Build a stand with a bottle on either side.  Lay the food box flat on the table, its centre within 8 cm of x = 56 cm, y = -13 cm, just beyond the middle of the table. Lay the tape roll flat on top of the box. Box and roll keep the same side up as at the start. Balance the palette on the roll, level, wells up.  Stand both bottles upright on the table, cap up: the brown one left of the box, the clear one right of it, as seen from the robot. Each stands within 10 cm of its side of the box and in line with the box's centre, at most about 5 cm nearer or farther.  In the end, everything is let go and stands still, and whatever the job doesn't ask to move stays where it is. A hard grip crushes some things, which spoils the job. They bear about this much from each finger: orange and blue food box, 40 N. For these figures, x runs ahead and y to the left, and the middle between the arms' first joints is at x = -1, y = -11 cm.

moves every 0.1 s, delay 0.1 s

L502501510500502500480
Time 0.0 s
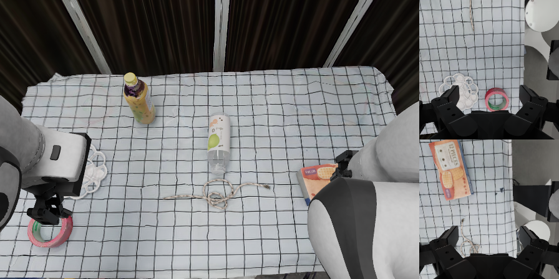C567 R562648276501600498495498400085e555562159 L436646281500600499497499400085e431561165

L504503520500504500480
L507507542500507500484
L511511561499511500494
L515515579498514500500
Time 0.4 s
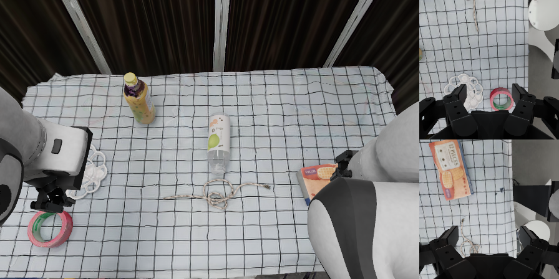C567 R562648276501600498495498400085e555562159 L436646288500600501492501400065e431559172

L517519590498515500500
L518521597497516500500
L517522600497517500500
L517521602497517500500
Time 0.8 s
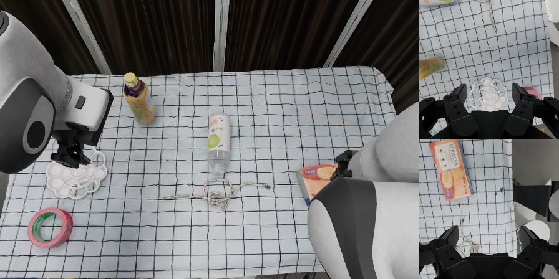C567 R562648276501600498495498400085e555562159 L441649312500600502477502403065e432554196

L517520602498517500500
L516520601498516500500
L516519598499516500500
L514517587499514500500
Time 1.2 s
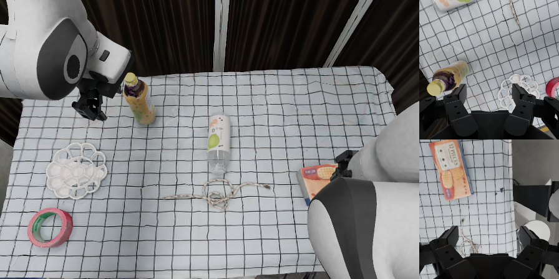C567 R562648276501600498495498400085e555562159 L445654339500600502462502408065e434557223

L513515576498512500500
L510512557497510500500
L509508543497508500500
L506505526498505500500
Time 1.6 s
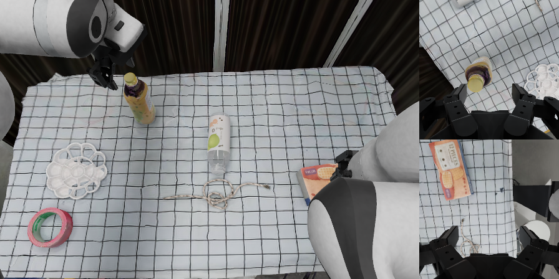C567 R562648276501600498495498400085e555562159 L448657357500600502453502412065e436564240

L505503515498503500500
L503501507
L503501503
L502501501
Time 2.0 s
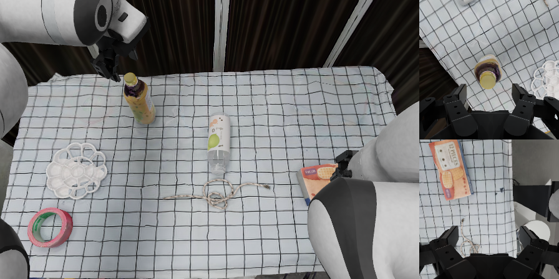C567 R562648276501600498495498400085e555562159 L448658361500600502452502412065e437567245

L502502500
L502503501
L502503501
L501502501
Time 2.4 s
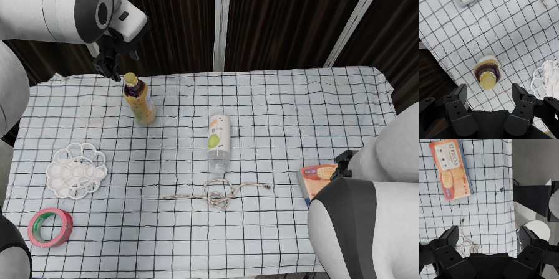C567 R562648276501600498495498400085e555562159 L449658361500600500451500413065e437567245

hold
hold
hold
hold
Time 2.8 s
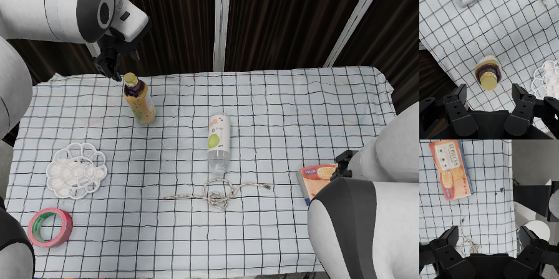C567 R562648276501600498495498400085e555562159 L449658361500600500451500413065e437568246

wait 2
L499509499
L499519500
L499528500
L499534501
L499531501
L499526501
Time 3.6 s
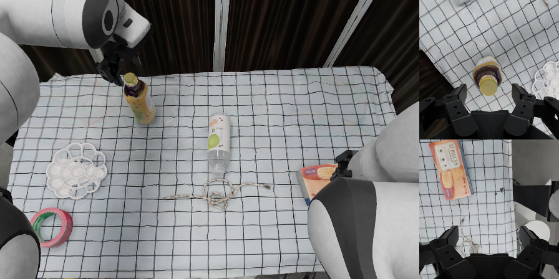C567 R562648276501600498495498400085e555562159 L449666361500600498451498413065e437569248

L499516501
L499508501
L499503501
hold
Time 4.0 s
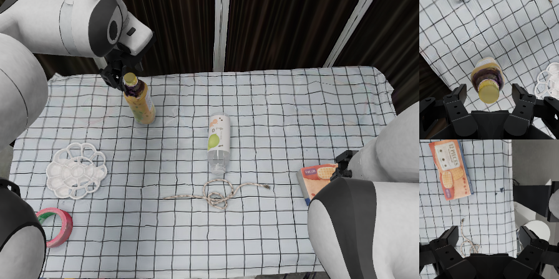C567 R562648276501600498495498400085e555562159 L449669361500600498451498413065e437570250

L499501499502500500460
L499501498501500500460
L499499497501500500460
L499498497500500500460
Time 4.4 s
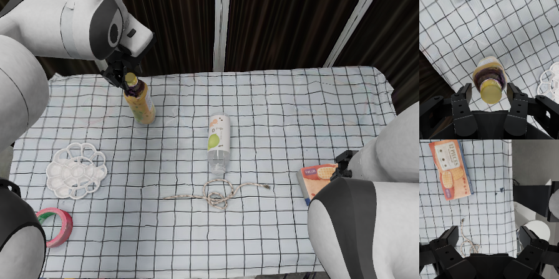C567 R562648276501600498495498400085e555562159 L449671362500600500451500413041e437570249

L499497498500500500460
L499498499500500500469
L500491500500500500472
L500483500500500500472
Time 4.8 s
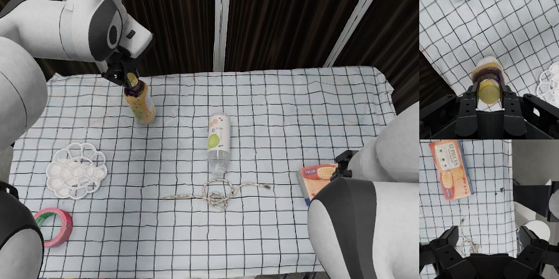C567 R562648276501600498495498400085e555562159 L449670361500600500451500413028e437569248

L500473500500500500472
L500463500
L500461500
L500464501
L500474502
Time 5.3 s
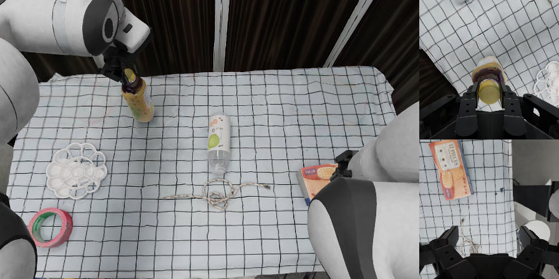C567 R562648276501600498495498400085e555562159 L449663361500600501451501413028e437568246

L500483503
L500489504
L501491504
L501491504
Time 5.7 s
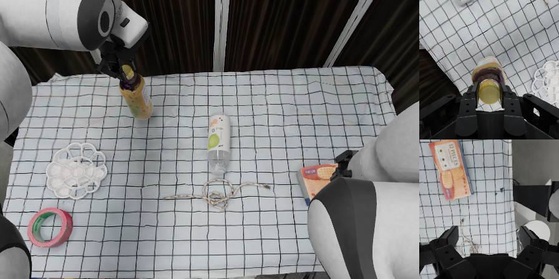C567 R562648276501600498495498400085e555562159 L449661360500600501451501413028e437567245

L501492505
L501494505
L501498505
L501502503
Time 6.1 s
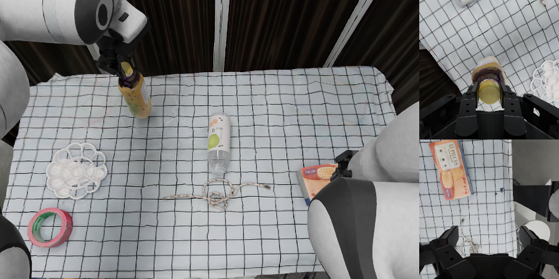C567 R562648276501600498495498400085e555562159 L449658361500600500451500413028e437567245

L501504502
L501503501
hold
hold
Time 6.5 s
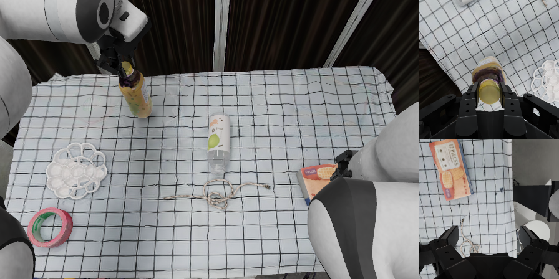C567 R562648276501600498495498400085e555562159 L449659361500600500451500413028e437568246

hold
hold
hold
hold
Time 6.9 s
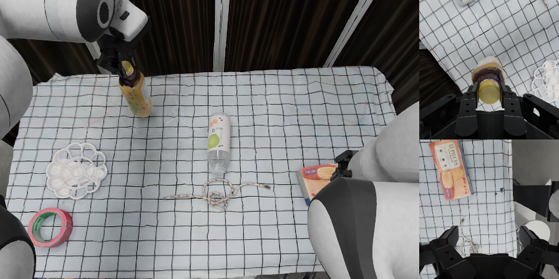C567 R562648276501600498495498400085e555562159 L449659362500600500451500413028e437568246

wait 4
R506510502500507500500 L502500487500493500490
R511520504500515500500 L505500476500485500490
R523542508500531500500 L510501454500471500490
R533561511500543500500 L514502436501461500490
R541579513499553501500 L514511434502462500490
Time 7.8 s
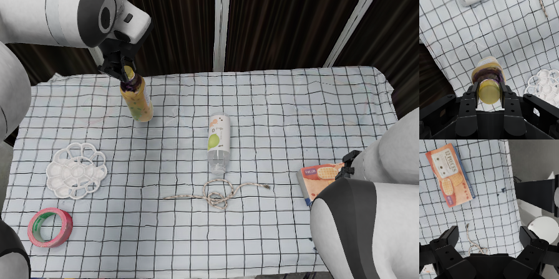C567 R567655278501600500472501404085e554560164 L452659354500600498470498404028e437565241

R544589514499559501500 L511520438502466500490
R544592515499562502500 L505526456503476500490
R543592516498563502500 L500529473503485499490
R538583515498557502500 L497525487503492499490
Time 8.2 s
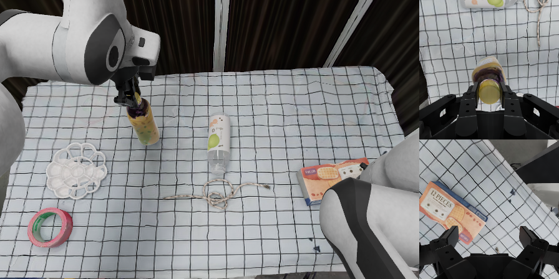C567 R581678281501600502422502437085e553555183 L455665340500600498496498400028e437560232

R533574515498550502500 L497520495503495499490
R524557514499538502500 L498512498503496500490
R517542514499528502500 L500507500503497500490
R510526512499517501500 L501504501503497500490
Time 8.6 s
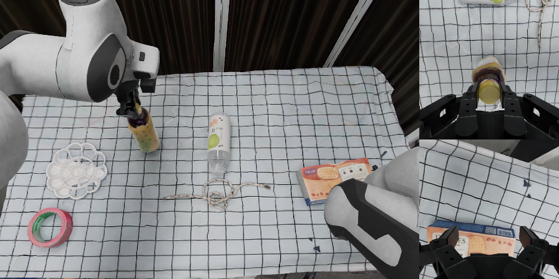C567 R590696283500600501403501475085e559554203 L455669338500600498498498400028e437560231

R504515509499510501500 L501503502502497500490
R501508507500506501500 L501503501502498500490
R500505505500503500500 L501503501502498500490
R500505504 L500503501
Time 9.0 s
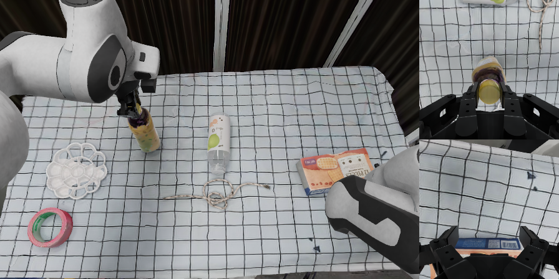C567 R591699285500600501402500482085e562555209 L455669339500600499499499400028e437560231

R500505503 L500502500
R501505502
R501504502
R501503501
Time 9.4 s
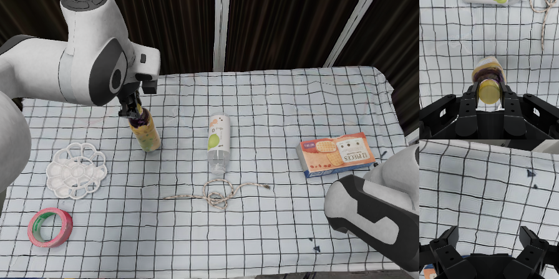C567 R591700285500600501401500484085e562555210 L455670339500600500501500400028e437560231

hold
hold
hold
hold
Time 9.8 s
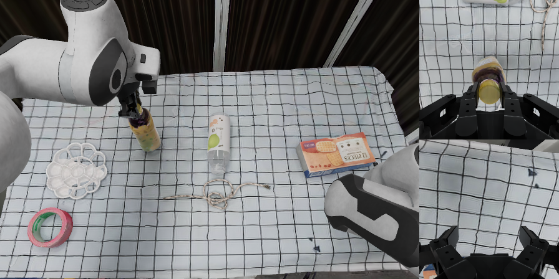C567 R591700285500600500401500484085e563555211 L455670339500600500501500400028e437560231

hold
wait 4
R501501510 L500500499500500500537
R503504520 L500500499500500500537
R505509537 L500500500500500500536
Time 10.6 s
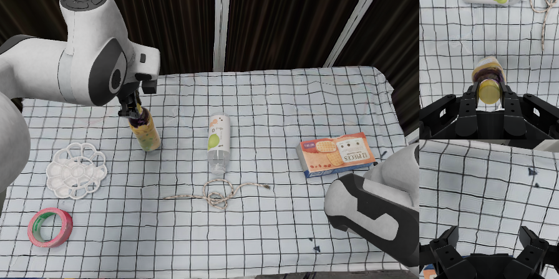C567 R591700287500600501401500484085e563556213 L455669339500600500501500400037e437560231

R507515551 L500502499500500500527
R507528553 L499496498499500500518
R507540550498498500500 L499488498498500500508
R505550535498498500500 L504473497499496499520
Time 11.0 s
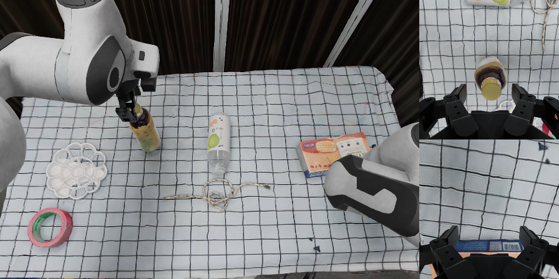C567 R593703300500600502401500484085e567559222 L455667339500600502501502400064e437559229

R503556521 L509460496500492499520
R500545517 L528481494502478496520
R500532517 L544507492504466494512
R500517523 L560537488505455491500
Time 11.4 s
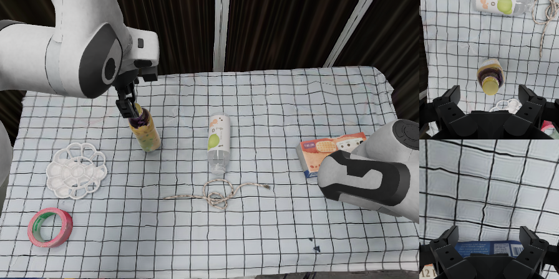C567 R593717305498600501401498484085e572566235 L460658339503600505519505402085e437558226

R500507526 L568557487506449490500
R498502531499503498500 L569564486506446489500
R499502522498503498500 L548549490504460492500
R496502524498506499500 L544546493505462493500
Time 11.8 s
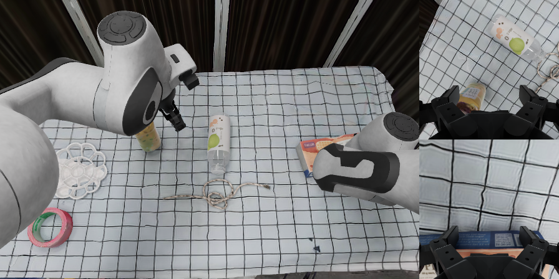C567 R592717313499600503401499486085e573569240 L482673334508599515564506424085e441558226

R498503516497504499500 L528532499504471495500
R497503522497506499500 L533534500505468495500
R499503516497504499500 L527529501504475496500
R498503524498506499500 L533535500505471496500
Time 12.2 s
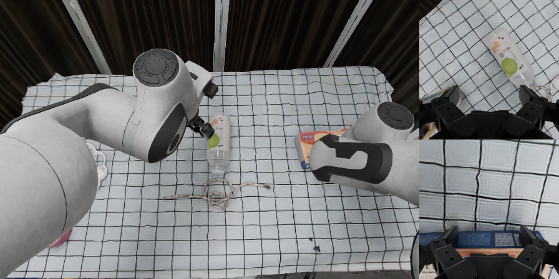C567 R590717318499600502400499492085e572571242 L492681333508597521585504448085e445560230

R499503518498504499500 L528532501504476497500
R499503519498505499500 L531535500504473496500
R498503519497505499500 L535538500505470496500
R499503515497504499500 L530535501504474496500
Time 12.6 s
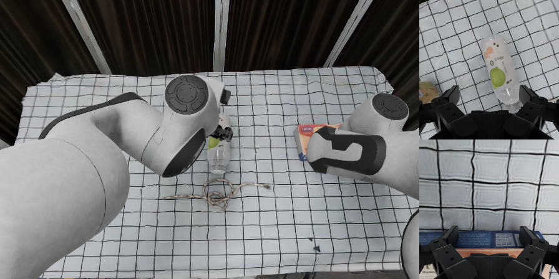C567 R589718323499600503400499497085e572572245 L501689331505596527597502474085e450563233

R499503511497502499500 L526530503504479497500
R501497498 L515521507502487499500
R502491486 L506513511502493500500
R505471484498496499500 L502509513502497501500
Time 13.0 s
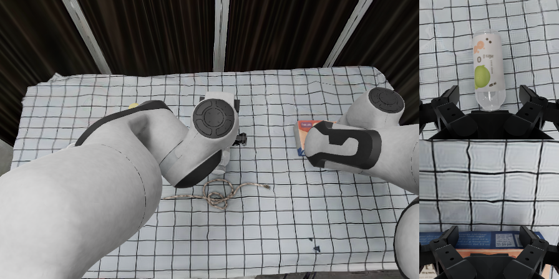C567 R589718325499600502400499498085e571573245 L508694329504595530600499492085e456565235

R508452483498491500500 L500507512
R520450493498473500500 L500507510
R533455503499458500500 L502508508
R543468511499447500500 L502508507
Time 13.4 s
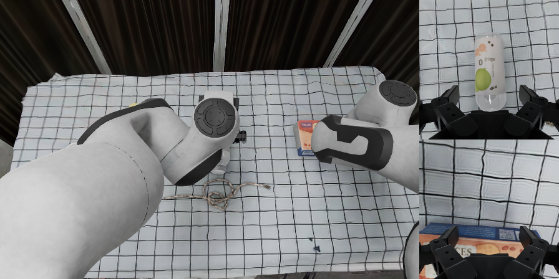C567 R594707325500600502402500479085e572570241 L507695331503595531600499493085e457566235

R548481518498442500500 L502507505
R549489522498439500500 L502504503
R548493527497437499500 L501501502
R547497529497438499500
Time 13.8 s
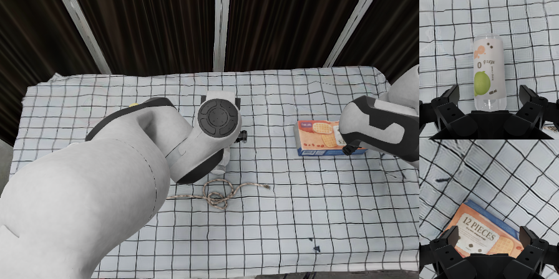C567 R608700331499600503430502428085e577570239 L508697332502595531600500493085e458567237

R546498530497439499500 L499497500
R540499527497446500500 L498498499
R536499524497453500500 L498498498
R527500519497464500500 L499498498
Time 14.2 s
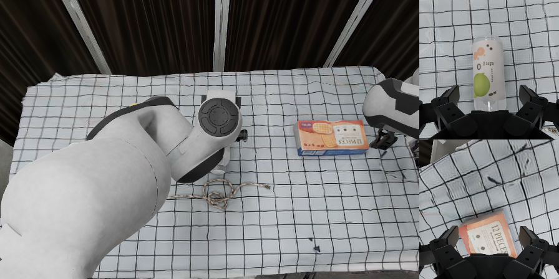C567 R620699339499600502478502403085e584575242 L508697333502595532600500493085e458567237

R520500515497472500500 L499498498
R511501509497482500500 L499498498
R506501505497489500500 L499499498
R503501502498493499500 L499499497
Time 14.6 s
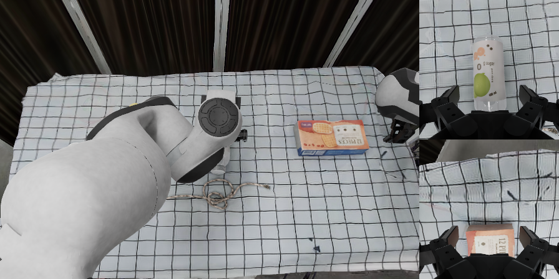C567 R624699342499600502497502400085e588578244 L508697333502595532600500493085e458567237

R503501500498495499500 L499499497
R503500499498495499500 L499499497
R503500499498496499500 L499499497
R502500499498497500500 L499499497
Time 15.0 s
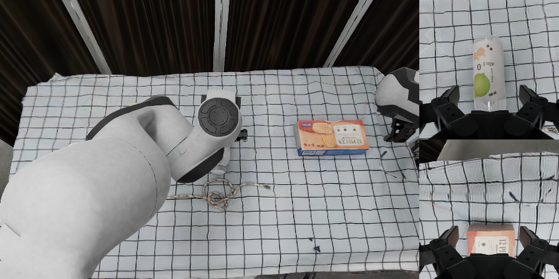C567 R625699343499600501500501400085e588578244 L508696333502595532600500493085e458567237

L499500498
hold
hold
hold
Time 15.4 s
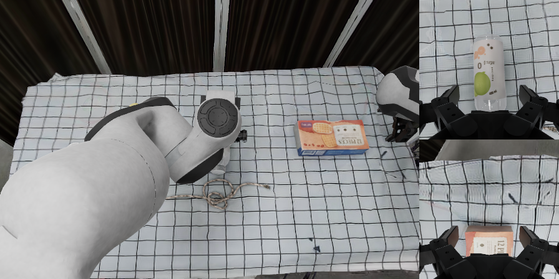C567 R625699342499600500502500400085e588579245 L508696332502595531600500493085e458567237

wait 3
L501508502500498500500
L502517505500496500500
L502528508500496500500
L503537512500496500500
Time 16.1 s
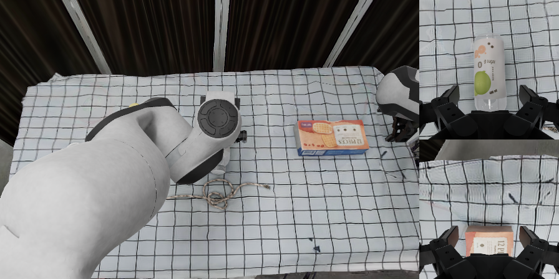C567 R625699343499600500502500400085e589579245 L507698331501595531600500494085e459568238

L504542517500497500500
L505543521
L506539522
L507534521
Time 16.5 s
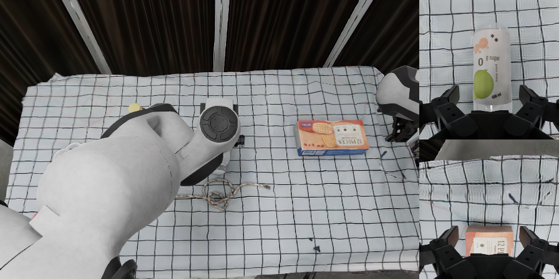C567 R625699343499600500502500400085e589579245 L507708333500596530600501496085e463572243

L506527519
L506522518502498498500
L505515515502498498500
L504511513
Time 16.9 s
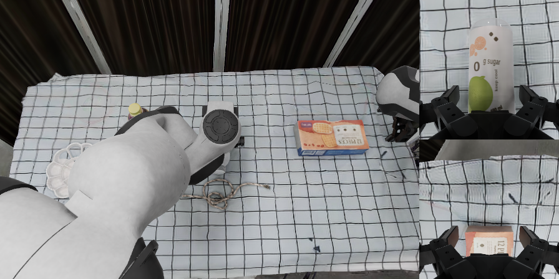C567 R625699343499600500502500400085e589579245 L508714335500595530600501496085e465576246

L504507512
L504506511
L504506510
L503506509
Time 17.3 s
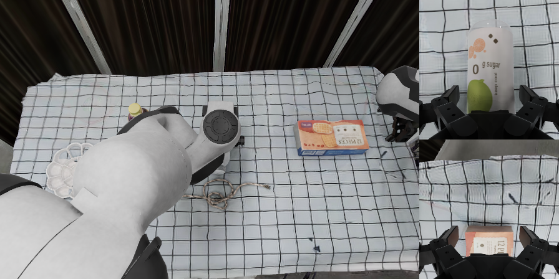C567 R625699343499600500502500400085e589579245 L508714336500595531600501496085e466578247

L502506508501499499460
L502505506500499499460
L501503503500499499460
L501501501500499499460
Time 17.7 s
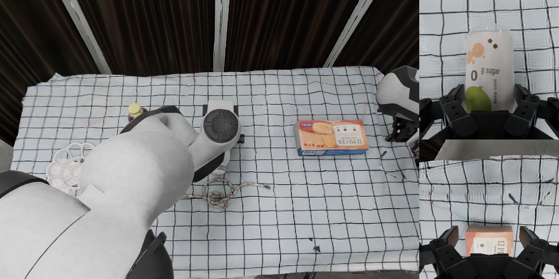C567 R625699343499600500502500400085e589579245 L509716338501595531600500497062e467579248

L500500499500500500460
L500500499500500500460
L500490499500500500460
L500481499
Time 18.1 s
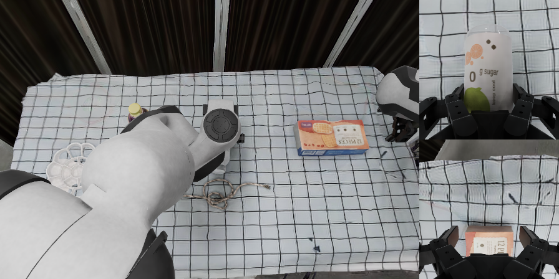C567 R625699343499600500502500400085e589579245 L509716338501595531600500497061e467579248

L500466499
L500452499
L500448498
L499449496
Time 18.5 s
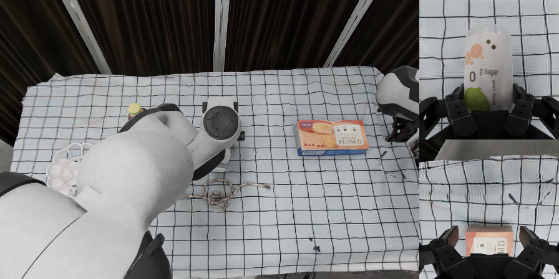C567 R625699343499600500502500400085e589579245 L509711340501595532600499499061e466577247

L499461494
L498473491
L497482490498502501490
L497486489498502501490
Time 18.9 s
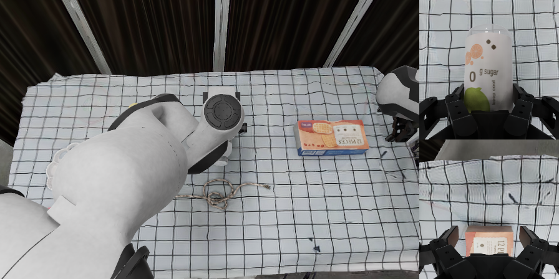C567 R625699343499600500502500400085e589579245 L509704341501595533600499499061e464574244

L497486490498502501490
L497485491
L498485493
L498487495
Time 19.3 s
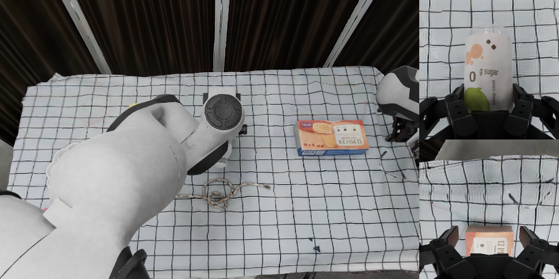C567 R625699343499600500502500400085e589579245 L509703339501595531600500498061e463573243

L498492497
L498498499
L499502500
L500504501
